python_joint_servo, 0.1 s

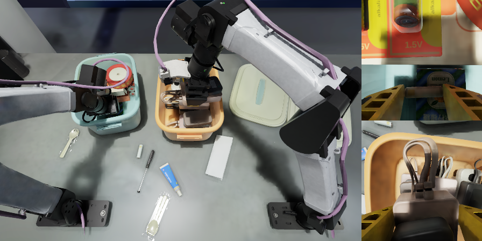R joints 43 131 138 -86 -10 -55, 328 5 190, 3 25 -97, 99 14 7, 73. L joints -10 96 48 -15 -14 -20, 363 317 42, 47 16 -87, 24 -97 -5, 48. Camera -8 23 608, 49 1 -87, 1 -100 0
right.servo_j([0.750, 2.281, 2.407, -1.498, -0.170, -0.955])
right.gripper.move(0.073)
left.servo_j([-0.169, 1.683, 0.841, -0.268, -0.237, -0.341])
left.gripper.move(0.048)

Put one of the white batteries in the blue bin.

right.servo_j([0.751, 2.296, 2.414, -1.492, -0.165, -0.952])
right.gripper.move(0.032)
left.servo_j([-0.169, 1.703, 0.822, -0.190, -0.194, -0.344])
left.gripper.move(0.005)
